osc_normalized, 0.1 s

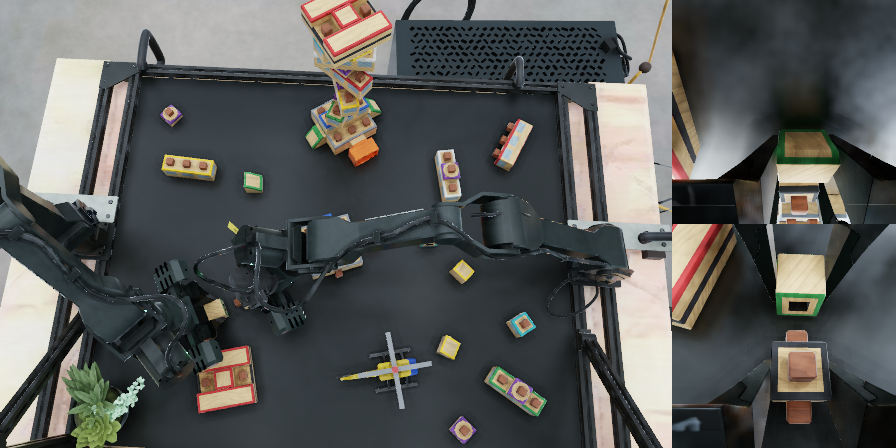R -91 151 19, -32 56 -77, 87 50 0, 31. L -120 208 22, 24 -44 -86, 88 47 1, 31. Camera -223 -13 959, 28 2 -96, 5 -100 0

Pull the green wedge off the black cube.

[-0.004, 0.001, -0.002, 0.000, 0.000, 0.000, -0.44, 0.000, 0.000, 0.000, 0.000, 0.000, 0.000, 1.00]
